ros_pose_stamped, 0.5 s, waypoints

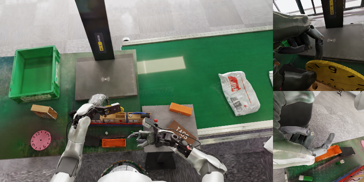R 288 -28 210, -64 73 25, 58 67 -45, 72, tips 23 101 125, 22 184 122, 2 108 56, -15 114 66, -36 110 60. L 495 127 232, 0 -33 -95, -98 21 -7, 4, tips 21 -118 118, 23 -132 117, 2 -109 60, -15 -115 69, -37 -114 64. Camera 73 -34 1300, 43 -1 -90, -3 -100 -1
right_pose: {position: {x: 0.2880, y: -0.0275, z: 0.2096}, orientation: {x: -0.379, y: -0.480, z: -0.142, w: 0.778}}
right_gripper: {position: 0.0718}
right_thumb: {thumb_x: 0.0225, thumb_y: 0.1005, thumb_z: 0.1251}
right_index: {index_x: 0.0219, index_y: 0.1839, index_z: 0.1218}
right_middle: {middle_x: 0.0018, middle_y: 0.1076, middle_z: 0.0562}
right_ring: {ring_x: -0.0149, ring_y: 0.1143, ring_z: 0.0656}
right_little: {little_x: -0.0360, little_y: 0.1099, little_z: 0.0604}
left_pose: {position: {x: 0.4946, y: 0.1274, z: 0.2323}, orientation: {x: 0.617, y: -0.770, z: 0.128, w: 0.104}}
left_gripper: {position: 0.0037}
left_thumb: {thumb_x: 0.0209, thumb_y: -0.1183, thumb_z: 0.1180}
left_index: {index_x: 0.0226, index_y: -0.1317, index_z: 0.1171}
left_middle: {middle_x: 0.0017, middle_y: -0.1091, middle_z: 0.0602}
left_ring: {ring_x: -0.0148, ring_y: -0.1149, ring_z: 0.0687}
left_little: {little_x: -0.0369, little_y: -0.1143, little_z: 0.0644}

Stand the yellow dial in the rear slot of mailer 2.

right_pose: {position: {x: 0.2882, y: -0.0275, z: 0.2098}, orientation: {x: -0.380, y: -0.480, z: -0.142, w: 0.778}}
right_gripper: {position: 0.0741}
right_index: {index_x: 0.0219, index_y: 0.1838, index_z: 0.1219}
left_pose: {position: {x: 0.4951, y: 0.1280, z: 0.2264}, orientation: {x: 0.617, y: -0.769, z: 0.129, w: 0.105}}
left_gripper: {position: 0.0000}
left_thumb: {thumb_x: 0.0208, thumb_y: -0.1182, thumb_z: 0.1182}
